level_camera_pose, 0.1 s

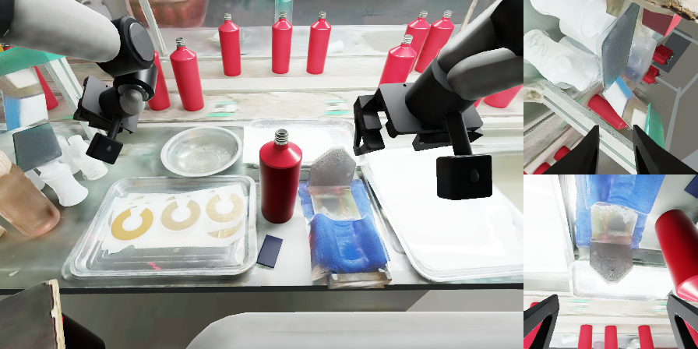R 180 231 291, -7 93 37, -99 -2 -13, 89. L -350 278 441, -89 42 19, -46 -80 -39, 26. Base. Camera 467, -1 70 71, 100 1 0
R545558323493593537401498487089 L412569360411542519454420461026 B500500500

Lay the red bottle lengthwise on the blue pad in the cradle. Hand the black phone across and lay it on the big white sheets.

R542559321494592538401499486089 L412571360410540518456418464026
